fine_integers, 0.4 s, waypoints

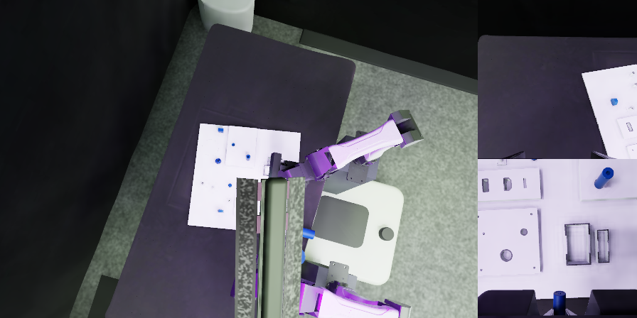R 231 -87 98, 31 5 -95, 12 -99 -1, 11. L 334 245 212, 74 -2 -68, -3 -100 0, 73. Camera 382 144 1338, 5 -20 -98, -97 -25 1
23135,-8653,9793,-30642,-1754,-4995,1112,33383,24512,21225,28667,-456,12571,7344

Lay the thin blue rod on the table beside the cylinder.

16240,383,8281,-30845,-69,-5331,0,33368,24512,21181,28677,-458,12548,7344
